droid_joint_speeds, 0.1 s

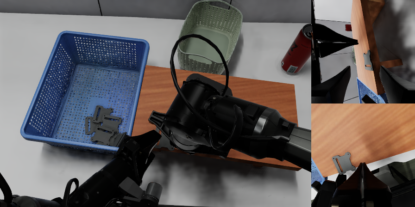R joints 57 99 -75 -13 67 88, 212 -41 156, 20 -6 -98, -42 -91 -3, 0. L joints -70 92 -15 -43 -56 102, 201 29 140, 74 -59 -33, -27 18 -94, 57. Camera -2 11 691, 48 2 -88, 5 -100 0

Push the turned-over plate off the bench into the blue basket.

[-0.03, 0.08, 0.08, 0.04, -0.14, 0.02, 1.00, 0.02, -0.57, 0.43, 0.21, 0.16, 0.01, 0.42]
